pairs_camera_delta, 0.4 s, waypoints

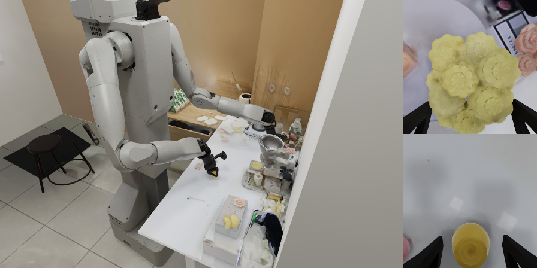R 79 219 1428, 41 71 57, 15 56 -81, 60. L 462 99 1560, 24 94 24, -81 33 -48, 79. Base. Camera 1026, 0 -83 -56

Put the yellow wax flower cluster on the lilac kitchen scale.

R: position x=+0 y=+13 z=+9 rotation rx=-0.2 ry=+0.6 rz=+0.1 grip=-42 | L: position x=+1 y=+6 z=+3 rotation rx=+0.2 ry=+0.0 rz=-0.2 grip=+11 | base forward=+0 left=+0 turn_left=+0.0
